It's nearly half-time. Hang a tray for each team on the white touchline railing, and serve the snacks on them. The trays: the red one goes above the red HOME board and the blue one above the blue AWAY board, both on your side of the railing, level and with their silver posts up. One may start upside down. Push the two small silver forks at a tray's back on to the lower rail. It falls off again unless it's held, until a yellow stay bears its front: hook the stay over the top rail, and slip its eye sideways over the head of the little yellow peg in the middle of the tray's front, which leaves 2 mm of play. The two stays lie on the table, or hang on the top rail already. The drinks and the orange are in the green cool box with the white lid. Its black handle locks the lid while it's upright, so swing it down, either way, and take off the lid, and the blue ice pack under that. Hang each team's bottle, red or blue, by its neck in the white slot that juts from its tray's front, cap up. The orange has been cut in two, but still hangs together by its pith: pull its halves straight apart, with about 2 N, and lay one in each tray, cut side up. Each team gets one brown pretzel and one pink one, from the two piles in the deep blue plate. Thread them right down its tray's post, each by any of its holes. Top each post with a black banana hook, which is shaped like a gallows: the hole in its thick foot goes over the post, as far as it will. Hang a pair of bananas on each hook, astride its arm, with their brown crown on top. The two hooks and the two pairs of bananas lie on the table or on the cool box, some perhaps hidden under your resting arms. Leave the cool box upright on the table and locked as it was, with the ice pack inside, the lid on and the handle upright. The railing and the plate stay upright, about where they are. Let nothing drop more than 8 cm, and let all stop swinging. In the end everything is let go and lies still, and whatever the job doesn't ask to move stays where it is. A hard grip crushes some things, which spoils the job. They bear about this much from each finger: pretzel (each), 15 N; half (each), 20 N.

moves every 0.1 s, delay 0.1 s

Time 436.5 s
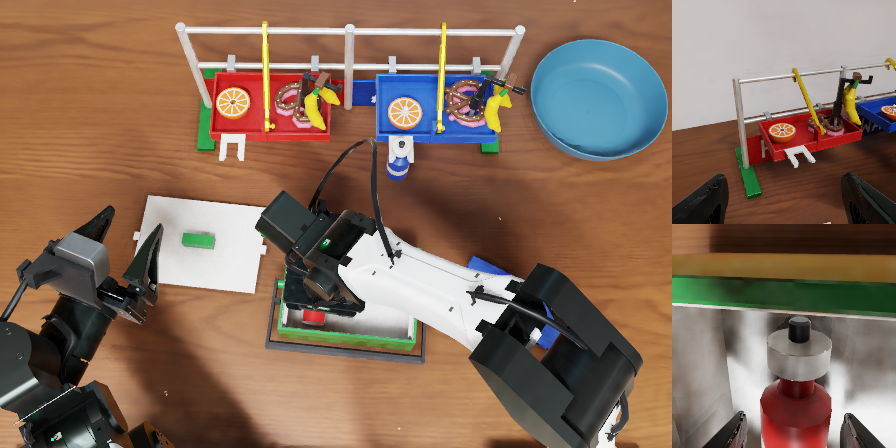C570 R491719303483599501598517491042 L446664314537504593593500463054

R502503499
hold
hold
hold
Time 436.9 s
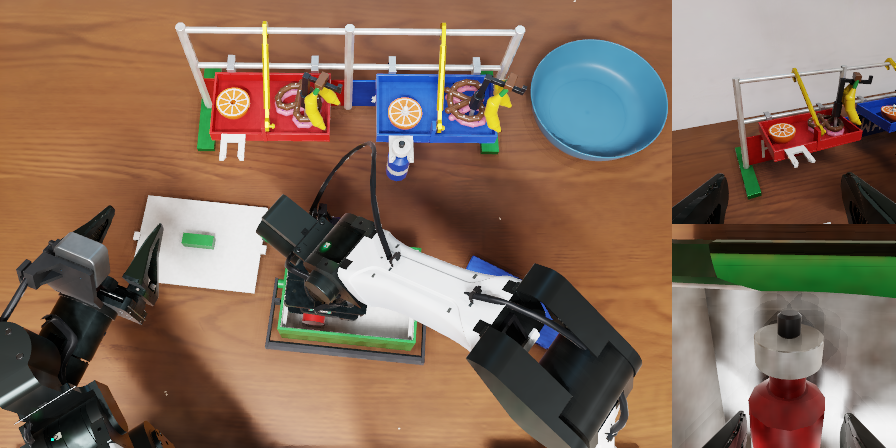C570 R492720302484599500598516491042 L446664314537504593593500463054

hold
R500500500500500500494
R500500500500500500494
R500500500500500500488
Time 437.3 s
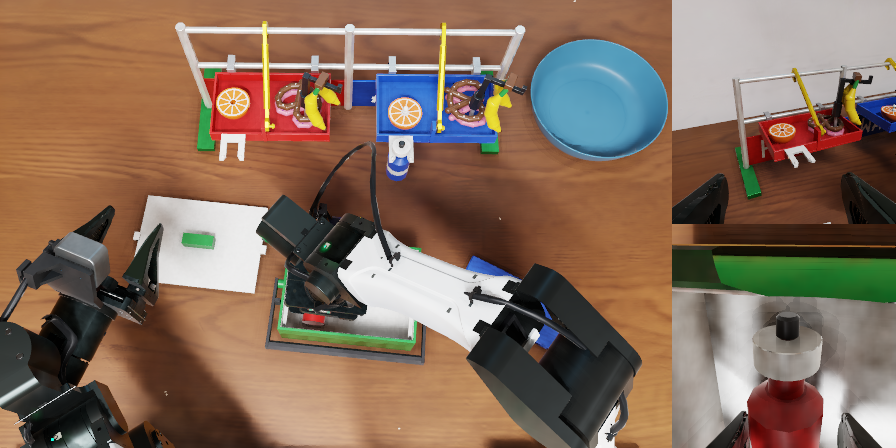C570 R492720303484599501598516491039 L446664314537504593593500463054

R500500500500500500488
R501500500500500500488
R501500500500500500488
R501500500500500500494
